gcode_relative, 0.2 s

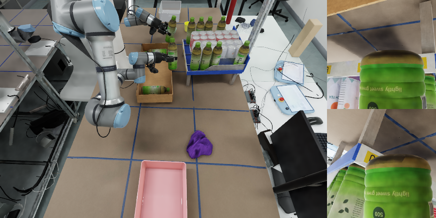R 439 -139 254, 84 45 -31, -54 79 -30, 63. L 416 178 253, 87 -35 -35, 36 93 -5, 63. Camera 436 -1129 1015, -5 58 -81, 100 5 -3

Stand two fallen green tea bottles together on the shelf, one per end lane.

T1 G91 G1 X17.8 Y-0.5 Z1.2 A6.6 B0.5 C-1.1 S24.4
T2 G91 G1 X17.5 Y0.1 Z1.5 A-0.3 B-3.1 C-0.2 S23.7
